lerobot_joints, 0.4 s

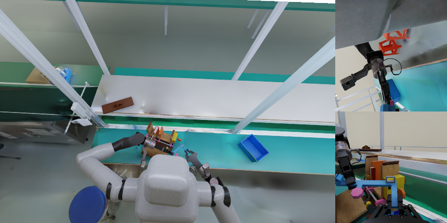R joints -53 29 0 -117 24 -36 28, 261 -132 186, 74 66 13, 67 -75 0, 12. L joints -53 56 81 -113 58 -47 11, 234 -23 200, -26 -90 -34, 29 26 -92, 6. Camera 12 8 1196, 49 1 -87, 6 -100 2
{"right_j1.pos": -53.1, "right_j2.pos": 29.2, "right_j3.pos": -0.3, "right_j4.pos": -116.7, "right_j5.pos": 23.8, "right_j6.pos": -35.9, "right_j7.pos": 27.6, "right_grip.pos": 17, "left_j1.pos": -52.6, "left_j2.pos": 56.1, "left_j3.pos": 80.6, "left_j4.pos": -112.7, "left_j5.pos": 58.4, "left_j6.pos": -46.8, "left_j7.pos": 11.3, "left_grip.pos": 9}

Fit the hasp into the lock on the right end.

{"right_j1.pos": -53.1, "right_j2.pos": 29.2, "right_j3.pos": -0.2, "right_j4.pos": -116.6, "right_j5.pos": 23.8, "right_j6.pos": -35.9, "right_j7.pos": 27.6, "right_grip.pos": 44, "left_j1.pos": -52.7, "left_j2.pos": 55.8, "left_j3.pos": 80.7, "left_j4.pos": -112.7, "left_j5.pos": 58.2, "left_j6.pos": -46.6, "left_j7.pos": 11.0, "left_grip.pos": 0}
